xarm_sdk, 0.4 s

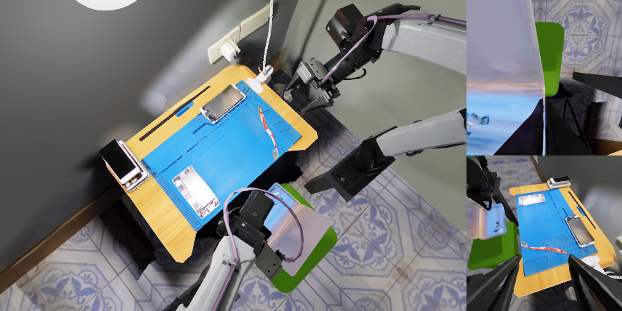R 245 -222 171, 16 78 -60, 98 -19 2, 70. L 21 86 29, -30 -11 -95, -16 99 -6, 2. Camera 110 95 707, 21 -16 -96, -61 -79 0
right.set_servo_cartesian([244.9, -222.3, 171.4, 178.4, -52.8, 80.4])
right.set_gripper_position(664)
left.set_servo_cartesian([20.7, 86.2, 29.0, -176.1, -18.5, -172.3])
left.set_gripper_position(19)

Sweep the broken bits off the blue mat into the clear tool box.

right.set_servo_cartesian([249.0, -253.0, 193.1, 180.1, -49.6, 69.5])
right.set_gripper_position(846)
left.set_servo_cartesian([27.6, 86.3, 58.3, -176.3, -19.1, -162.0])
left.set_gripper_position(0)
